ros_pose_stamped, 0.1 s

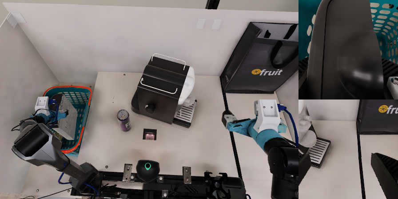R 206 -291 493, 79 -2 -62, 1 -100 5, 93. L 322 534 190, 64 7 -76, 10 -100 -1, 69. Camera -93 28 1072, 51 2 -86, 5 -100 1
right_pose: {position: {x: 0.2058, y: -0.2909, z: 0.4931}, orientation: {x: 0.899, y: 0.016, z: 0.437, w: 0.021}}
right_gripper: {position: 0.0930}
left_pose: {position: {x: 0.3225, y: 0.5345, z: 0.1902}, orientation: {x: -0.938, y: -0.044, z: -0.344, w: 0.020}}
left_gripper: {position: 0.0688}

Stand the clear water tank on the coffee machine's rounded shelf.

right_pose: {position: {x: 0.2058, y: -0.2910, z: 0.4931}, orientation: {x: 0.899, y: 0.016, z: 0.437, w: 0.022}}
left_pose: {position: {x: 0.3227, y: 0.5306, z: 0.1902}, orientation: {x: -0.937, y: -0.046, z: -0.345, w: 0.014}}
left_gripper: {position: 0.0275}
